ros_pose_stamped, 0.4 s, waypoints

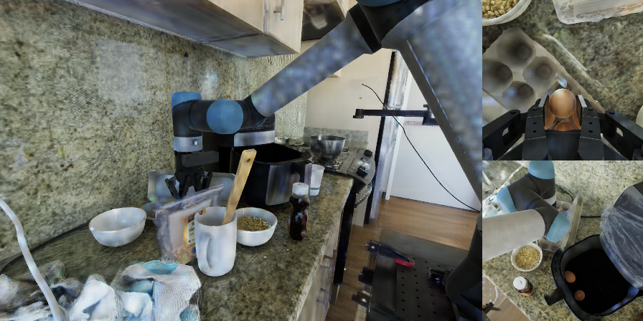R 659 90 73, -1 0 -100, 32 95 0, 34. Camera 212 534 357, 52 -82 -25, -84 -54 1
pose: {position: {x: 0.6585, y: 0.0902, z: 0.0732}, orientation: {x: -0.161, y: -0.987, z: -0.001, w: 0.004}}
gripper: {position: 0.0341}

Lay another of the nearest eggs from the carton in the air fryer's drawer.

pose: {position: {x: 0.6166, y: 0.0128, z: 0.2159}, orientation: {x: -0.172, y: -0.984, z: 0.010, w: -0.038}}
gripper: {position: 0.0331}
